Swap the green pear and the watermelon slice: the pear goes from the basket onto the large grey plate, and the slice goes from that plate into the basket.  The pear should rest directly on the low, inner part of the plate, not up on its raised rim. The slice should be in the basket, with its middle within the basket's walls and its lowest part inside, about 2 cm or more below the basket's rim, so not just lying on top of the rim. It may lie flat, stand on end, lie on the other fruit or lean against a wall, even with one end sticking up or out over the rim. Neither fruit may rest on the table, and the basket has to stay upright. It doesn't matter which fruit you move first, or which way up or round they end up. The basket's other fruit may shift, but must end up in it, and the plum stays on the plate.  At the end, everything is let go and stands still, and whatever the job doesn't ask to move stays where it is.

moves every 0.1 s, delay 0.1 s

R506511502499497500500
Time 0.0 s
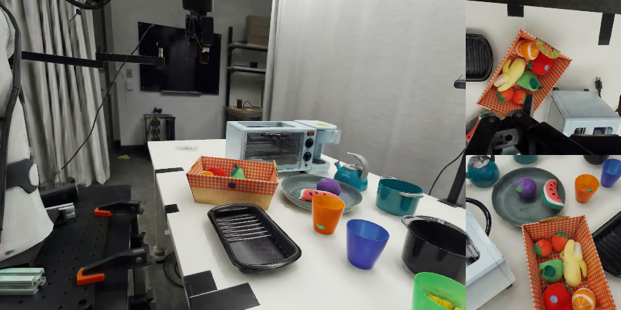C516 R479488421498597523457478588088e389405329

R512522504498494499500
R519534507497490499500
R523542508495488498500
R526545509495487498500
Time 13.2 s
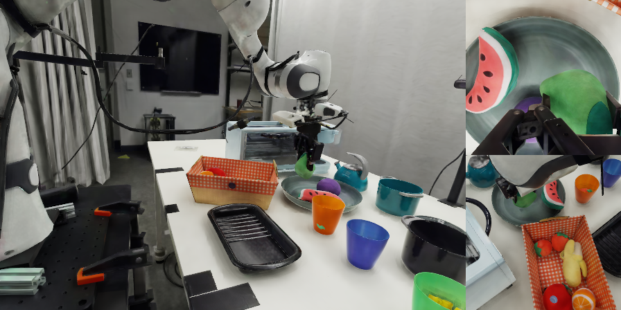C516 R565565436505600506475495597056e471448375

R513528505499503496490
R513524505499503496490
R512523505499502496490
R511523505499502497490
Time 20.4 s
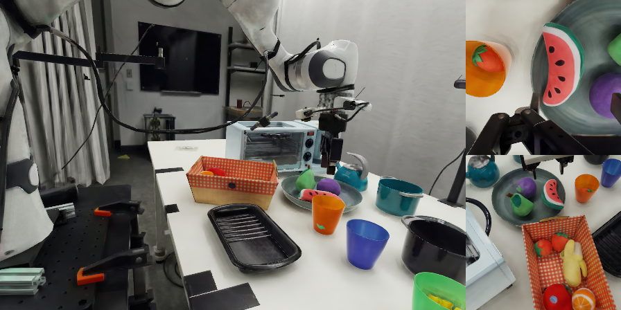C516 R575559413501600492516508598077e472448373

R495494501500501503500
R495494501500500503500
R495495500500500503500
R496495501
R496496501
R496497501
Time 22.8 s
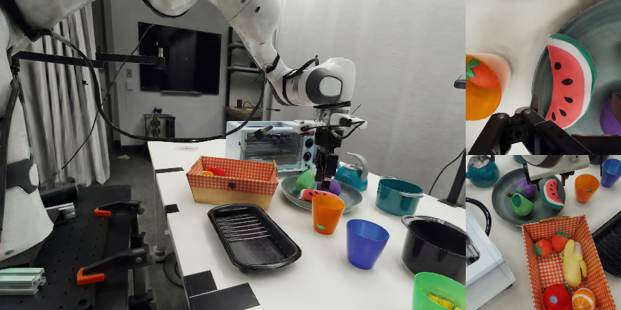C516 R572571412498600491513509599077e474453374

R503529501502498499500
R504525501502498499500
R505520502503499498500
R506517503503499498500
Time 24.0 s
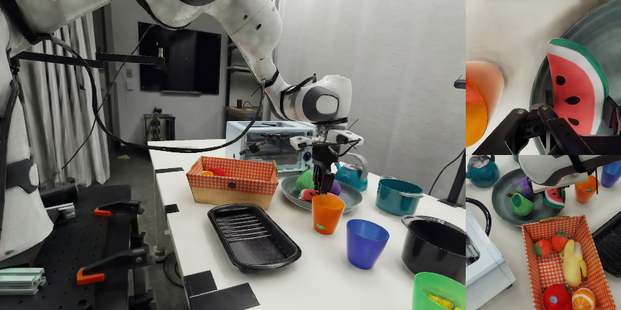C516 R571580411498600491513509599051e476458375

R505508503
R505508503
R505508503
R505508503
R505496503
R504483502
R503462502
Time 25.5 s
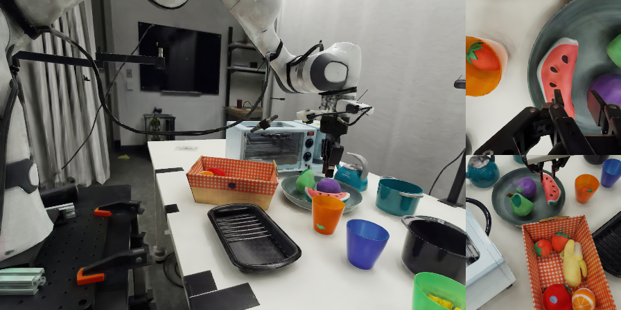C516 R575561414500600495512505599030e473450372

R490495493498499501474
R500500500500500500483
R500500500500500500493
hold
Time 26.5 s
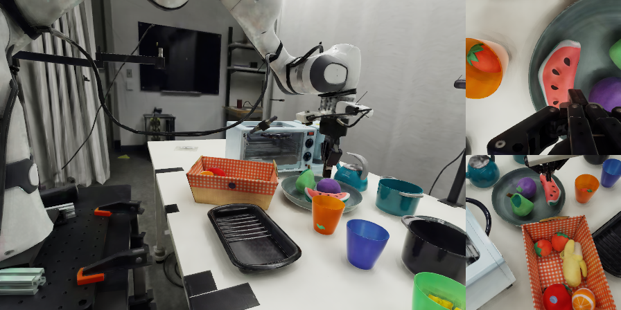C516 R575562413499600494511506599007e474451372

R500510498489495502540
R501509497489495502540
R502508495488495502540
R502507493487494502532
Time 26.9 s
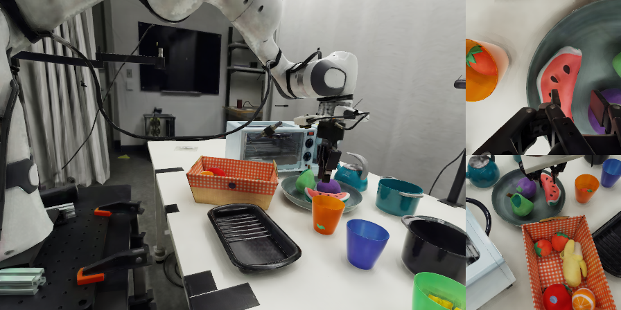C516 R573566415495599488506512599043e475456375

R503507494487494501523
R504505494489495500514
R504502494491497499505
R504499493493498499500
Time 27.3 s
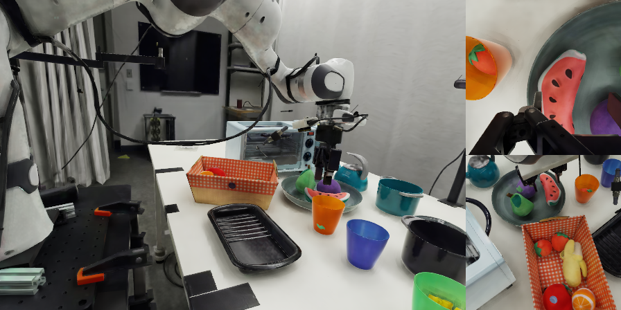C516 R573568415493598481501519598071e476462377

R504496492494498499500
R503495492494499499500
R502495492494499499500
R502495492494499499500
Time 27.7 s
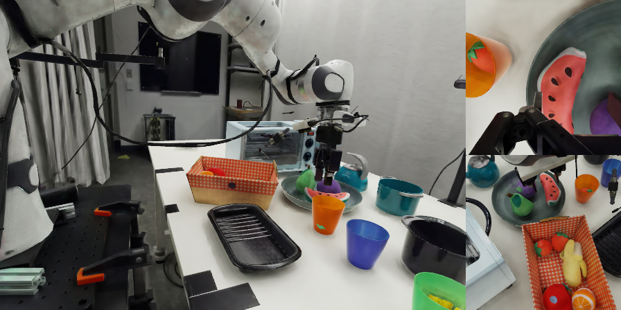C516 R573569415494598480501520598071e476463377

R501496492494499499500
R501496492495499499500
R501496493495499499500
R501496493495499499500
R501496493495499499500
R501496493495499499500
R501497492495499499500
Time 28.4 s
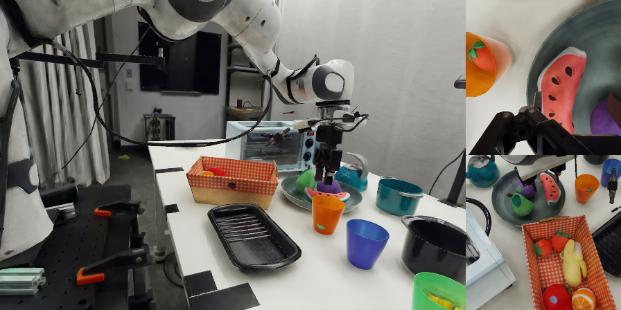C516 R574569415494598479500521598071e476464377

R501497494495499499500
R500498496497500499500
R500499497
R500499497
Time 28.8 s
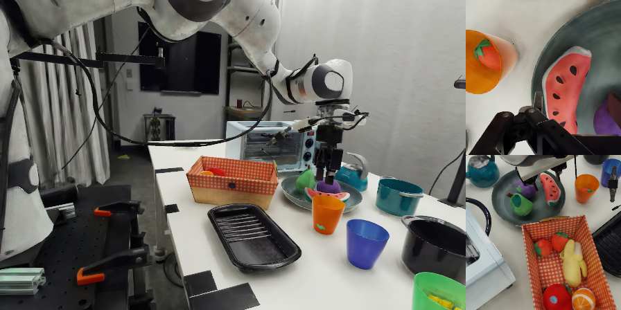C516 R574568414494597477500523597071e476464378

R500499497
R500499497
R500499498
hold
hold
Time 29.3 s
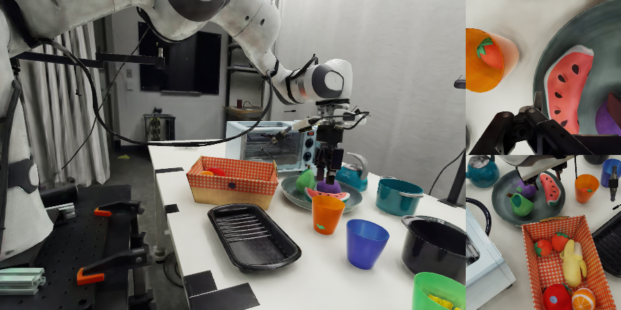C516 R574568413495597476499524597071e476464378

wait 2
R497507497500502497500
R495513494501503494500
R495523493502504492500
R494527491503504492500
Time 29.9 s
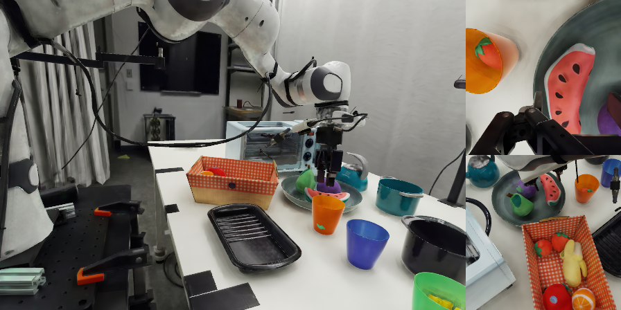C516 R575570413497597476502524597071e476463378

R493525491502503494500
R493520491502502496500
R494514493
R496511495
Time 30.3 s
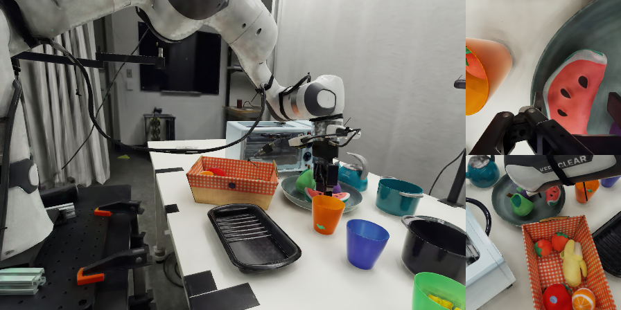C516 R574579410502597477506523597071e475463379

R497508499
R498507502
R499506504501500499495
R500506504501500499495
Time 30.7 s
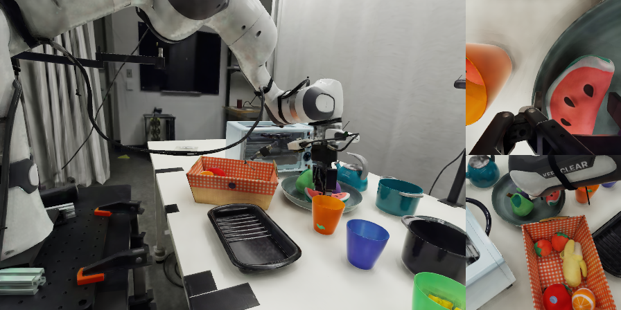C516 R573581409502597477506523597070e475463379

R500505504501500499460
R501504503502500499460
R502502503502500498460
R503502503502500498460
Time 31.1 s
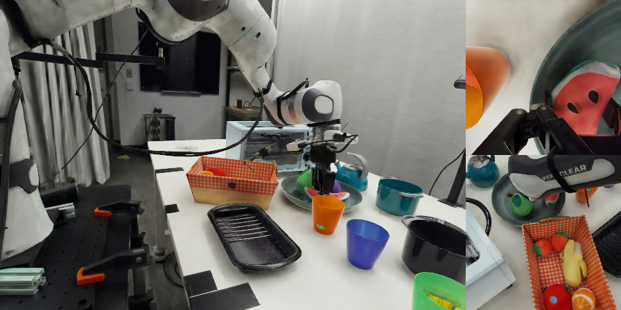C516 R573582410501597476506524597048e475464379

R502502503502500498460
R502502503502500499460
R502502503502500499460
R502502503
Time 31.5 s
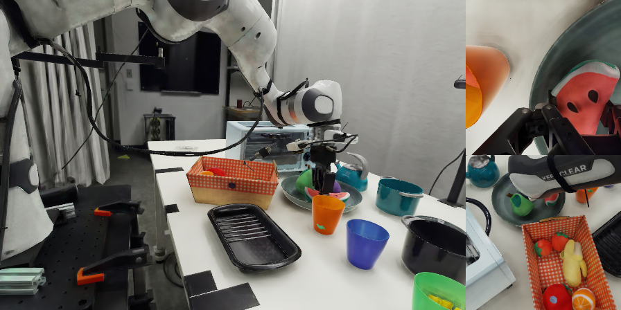C516 R573582410502597477506523597044e475463379

R502502502
R502502502
R502502502
R501491502
R501480502
R501459502
R500441501
R497436499
R493438497
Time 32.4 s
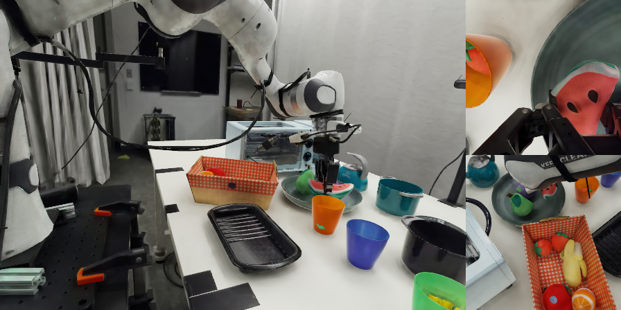C516 R575573411504597478507522597044e474460378

R489458496
R488478495
R487493494
R488499494
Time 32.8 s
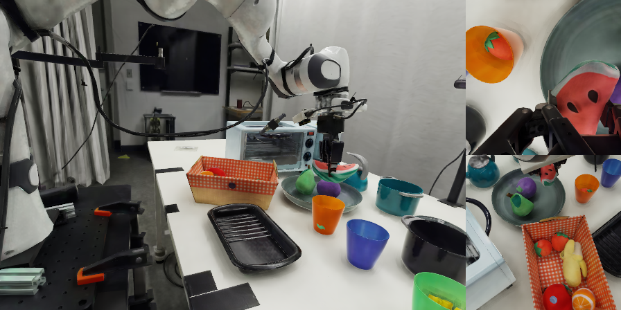C516 R576560412504598479508521597044e472453377

R490499495
R492497496
R493496497
R493496497
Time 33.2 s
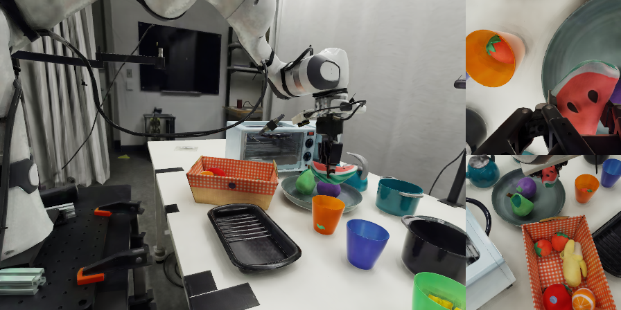C516 R575561411503598478508522597044e472453377

R493496497
R493495497
R494495498
R496496498
R498498499
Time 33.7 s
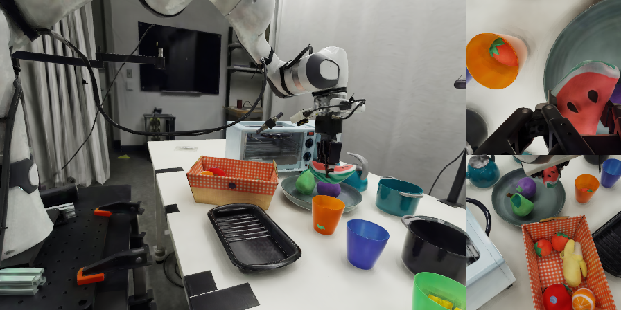C516 R574561411502598478506522597044e471451377

hold
hold
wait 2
R493491503501500499490
R485483506503500499490
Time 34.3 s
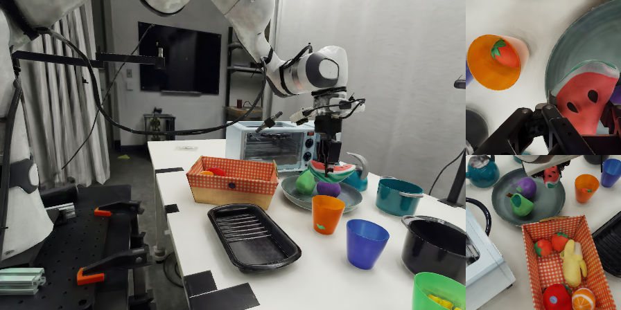C516 R573560410502598478506522597044e471450377

R470470512506500498490
R456459515509500498490
R448460516510501498490
R444466516510502499490
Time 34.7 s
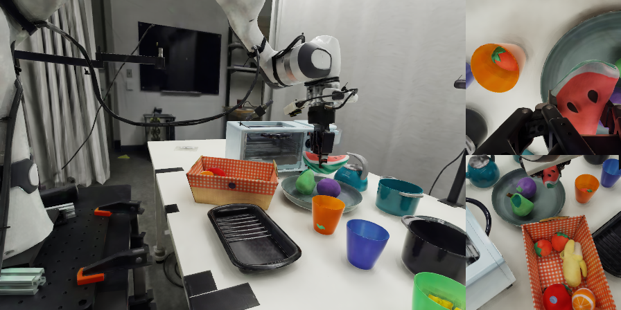C516 R567553414505598482504518598044e466441376

R443473516510503500490
R457484512509503500490
R458490513509503500490
R458494515509503500490
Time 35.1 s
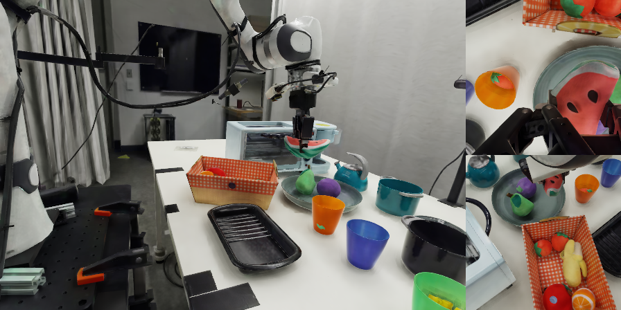C516 R554544418506599488503512599044e456428372

R453494518510503500490
R462495516508504500490
R461495516508504499490
R460495517509504499490
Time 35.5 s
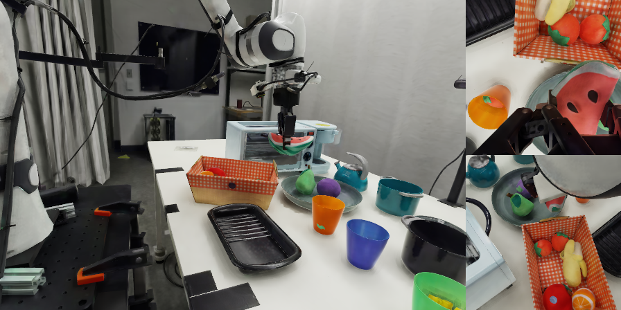C516 R542543421506600494502506600044e450421369

R455496519509504499490
R464496516508504499490
R463499516508504499490
R462502517509504499490
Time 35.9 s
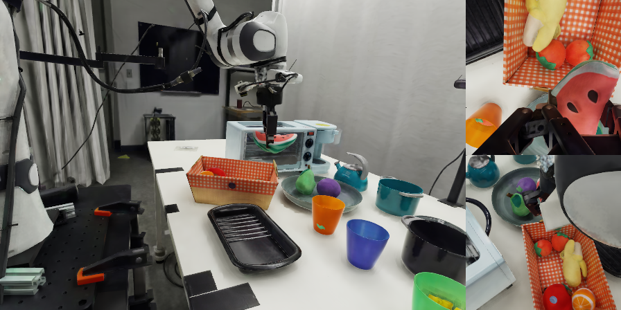C516 R531544425507600500502500600044e444417366

R458505519510504499490
R467503515508504500490
R471511514509504500490
R475519514510504499490
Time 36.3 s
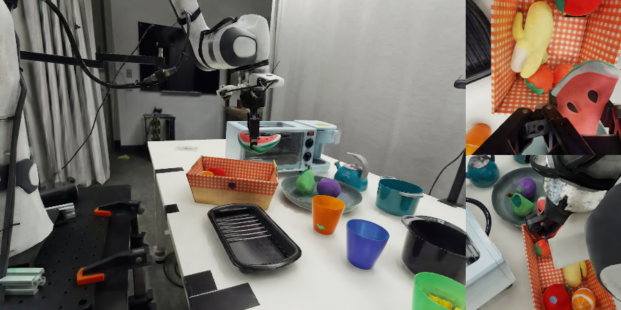C516 R520546429508599506502494600044e440414364

R475528514511503499490
R481538511511502499490
R491544509510502499490
R501545507509502499490
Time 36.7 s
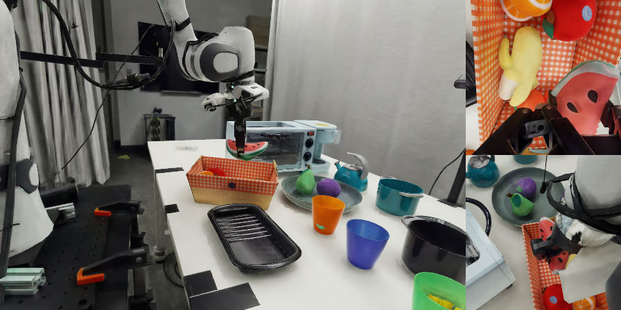C516 R511554431509598515503484599044e440415365

R507545506506502499490
R509541507504502499490
R509535509503502500490
R509525511503502500490
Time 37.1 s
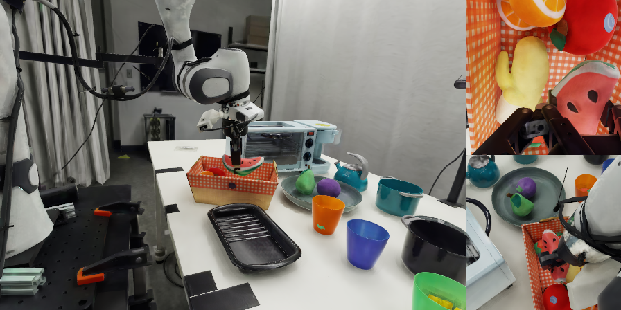C516 R509567430510598519503481598044e446419369

R511520512503502500490
R512517512503502500490
R512516512503502500490
R512516512503502500490
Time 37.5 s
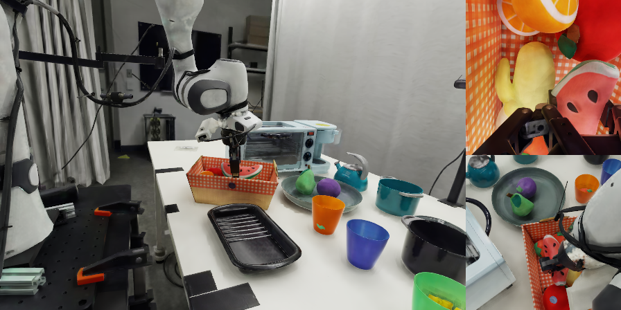C516 R509572430510598519503481598044e449422371

R511515512503502500490
R511514512503503500490
R511514512503503501490
R511514512503503501490
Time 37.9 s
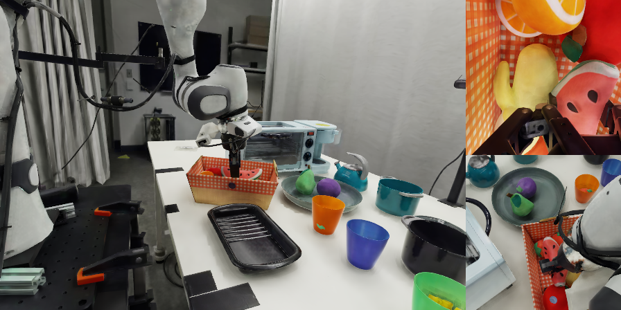C516 R509575430510598519502481598044e451425372

R511511511503502501490
R511509510503502500490
R511507509503503500490
R510506509503503500490
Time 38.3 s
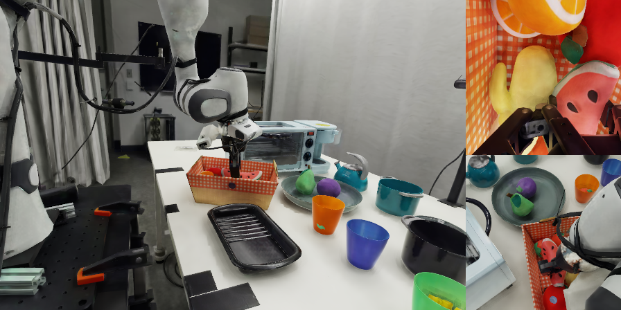C516 R509577431510598519502480598044e452426373

R510505509503503500490
R510505509503503500490
R510505509503502501490
R509505509502502501490
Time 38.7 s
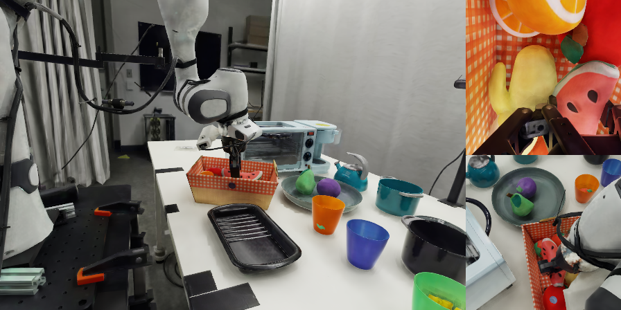C516 R510577431510598520503480598044e453426373

R509505508502502501490
R509505509502503501490
R509505509502503501490
R509505509502503501490
R509505509502503501490
R509505509502503501490
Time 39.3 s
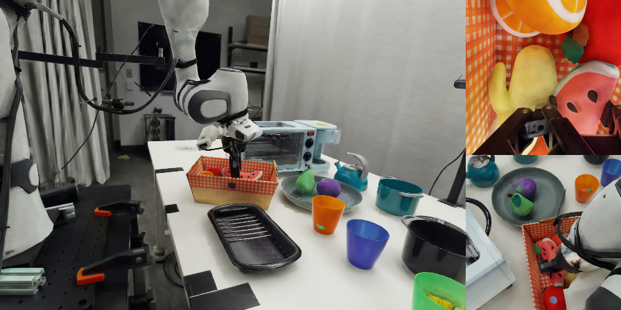C516 R510577431510597520503480598044e453426373

R508505508
R506504506
R503502504
R501500502
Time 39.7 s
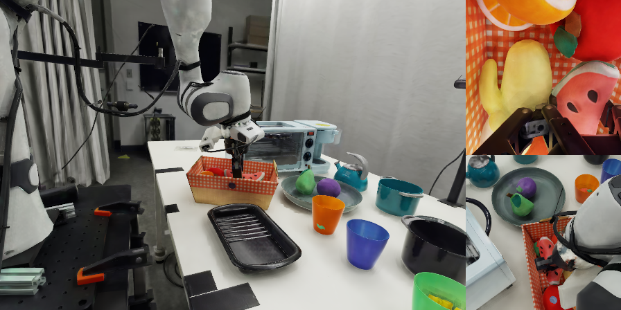C516 R512579433510597521505479598044e454428374

R500499502
R500498501
R500498501
hold
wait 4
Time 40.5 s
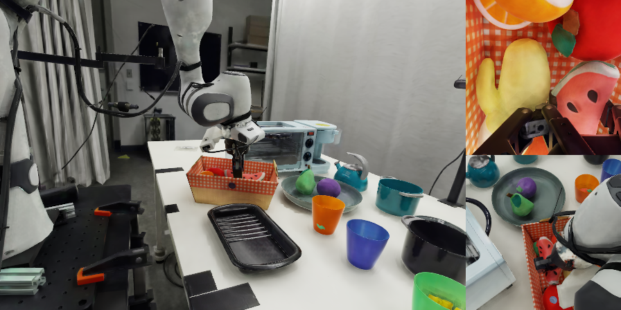C516 R512579433510597521505478597044e455428374

hold
hold
R499499500500500500517
R499499500500500500517
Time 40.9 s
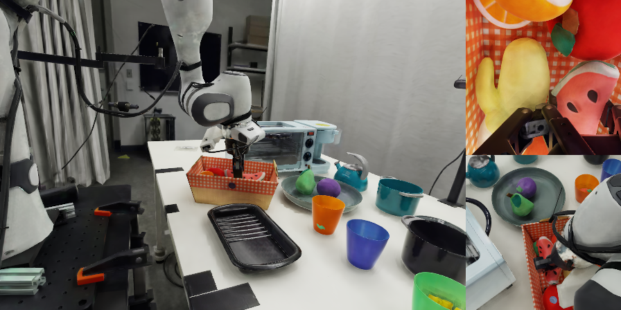C516 R512579433510597521505478597044e455428374

R499499500500500500517
R500499499500500500510
hold
hold
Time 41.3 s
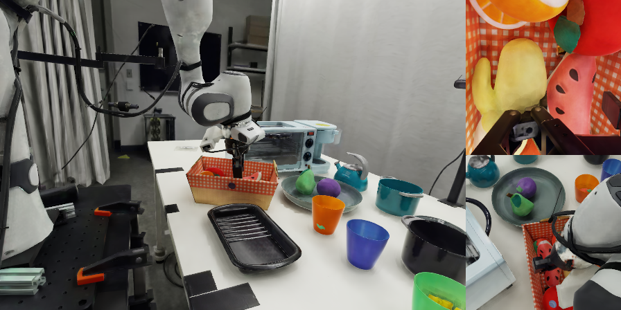C516 R512579433510597522505478597061e455428374

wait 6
R499490499
R499480499
R498462499
R498446498
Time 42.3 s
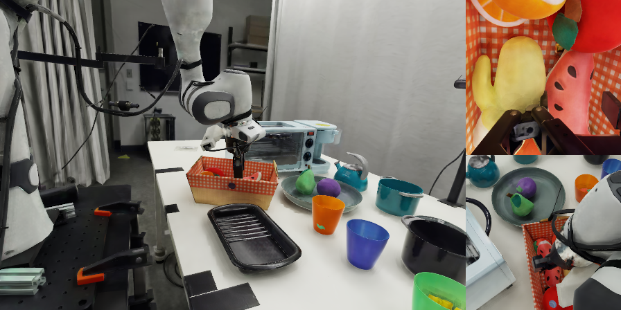C516 R513577434510597522505478597060e454427373

R497434496499500500510
R495427494499500499510
R493428493499501499519
R492432492498502499512
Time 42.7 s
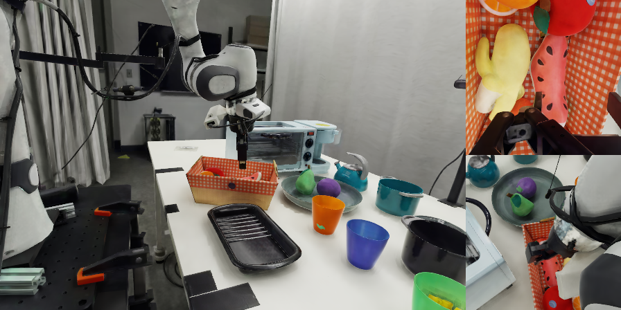C516 R514559435510597523503476597072e445418367

R492446492498502500515
R493459492498502500506
R494477492498502500505
R496490493498502499500
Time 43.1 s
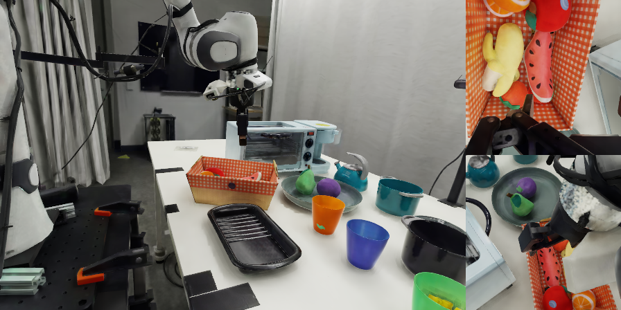C516 R513542435509597524503476597088e436411360

R497499494497502499500
R497502495497502499500
R498501496498502499500
R499501496
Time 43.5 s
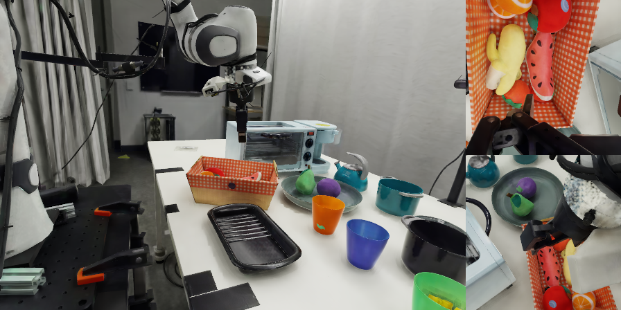C516 R512541434509597523503476597088e434410359

R499500497
R499500497
R500500497
R500500497
R500499497
R500499497
R500499497
R499499497
R499500497
R499499498
R499499498
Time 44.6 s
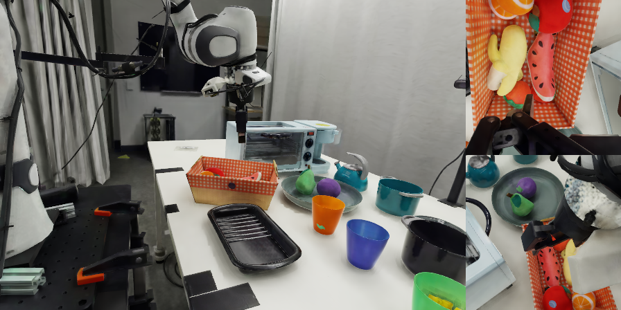C516 R512541434509597523504477597088e434410359

R500499498
R500499498
R500499498
R500499498
R500499498
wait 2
